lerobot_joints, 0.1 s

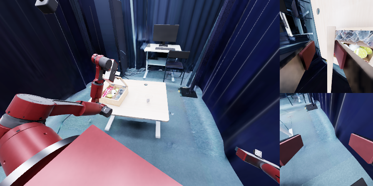R joints 114 -76 -83 -89 16 67 -7, 630 -437 -14, 74 -2 -67, -3 -100 0, 92. L joints -129 -77 91 -119 -4 117 76, 617 581 267, 65 16 -74, -72 -17 -67, 38. Torso joints 431. Base. Head 31 39. Camera 83 30 674, 67 40 -63, 51 -86 0
{"right_j1.pos": 114.3, "right_j2.pos": -75.8, "right_j3.pos": -82.8, "right_j4.pos": -88.5, "right_j5.pos": 16.2, "right_j6.pos": 66.9, "right_j7.pos": -6.5, "right_grip.pos": 100, "left_j1.pos": -129.0, "left_j2.pos": -77.1, "left_j3.pos": 91.3, "left_j4.pos": -119.3, "left_j5.pos": -4.1, "left_j6.pos": 116.9, "left_j7.pos": 76.2, "left_grip.pos": 41, "t1.pos": 430.5, "forward.pos": 0.0, "left.pos": 0.0, "turn_left.pos": 0.0, "pan.pos": 31.3, "tilt.pos": 38.9}

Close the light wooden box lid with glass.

{"right_j1.pos": 114.3, "right_j2.pos": -75.8, "right_j3.pos": -82.8, "right_j4.pos": -88.5, "right_j5.pos": 16.2, "right_j6.pos": 66.9, "right_j7.pos": -6.5, "right_grip.pos": 100, "left_j1.pos": -127.1, "left_j2.pos": -77.3, "left_j3.pos": 91.1, "left_j4.pos": -122.1, "left_j5.pos": -3.6, "left_j6.pos": 117.0, "left_j7.pos": 76.2, "left_grip.pos": 41, "t1.pos": 430.5, "forward.pos": 0.0, "left.pos": 0.0, "turn_left.pos": 0.0, "pan.pos": 31.2, "tilt.pos": 38.9}
